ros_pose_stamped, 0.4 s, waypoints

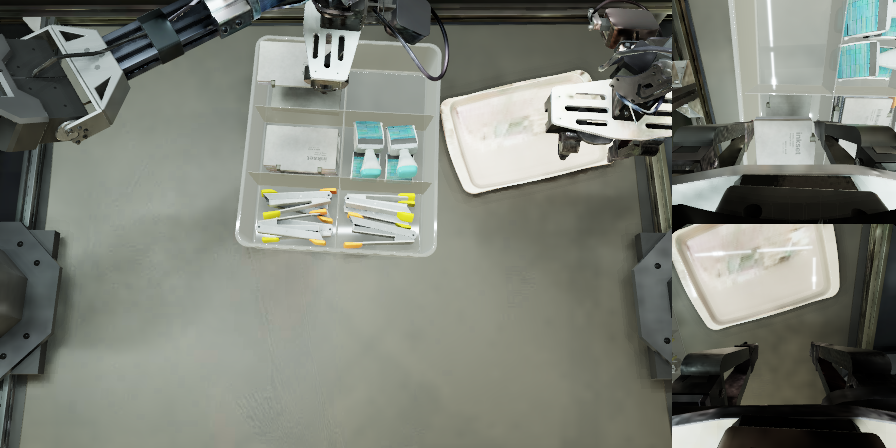R 163 -286 127, 0 -1 -100, -6 -100 1, 49. L 304 26 84, 0 2 -100, -100 3 0, 59. Camera -120 -1 850, 26 2 -97, 1 -100 -1
right_pose: {position: {x: 0.1630, y: -0.2862, z: 0.1273}, orientation: {x: 1.000, y: -0.028, z: 0.000, w: 0.003}}
right_gripper: {position: 0.0488}
left_pose: {position: {x: 0.3041, y: 0.0262, z: 0.0838}, orientation: {x: -0.695, y: 0.719, z: 0.010, w: 0.008}}
left_gripper: {position: 0.0593}

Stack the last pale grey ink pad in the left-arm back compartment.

right_pose: {position: {x: 0.1622, y: -0.2861, z: 0.1273}, orientation: {x: 1.000, y: -0.027, z: 0.000, w: 0.003}}
right_gripper: {position: 0.0502}
left_pose: {position: {x: 0.2993, y: 0.0167, z: 0.0969}, orientation: {x: -0.687, y: 0.726, z: -0.004, w: 0.003}}
left_gripper: {position: 0.0356}
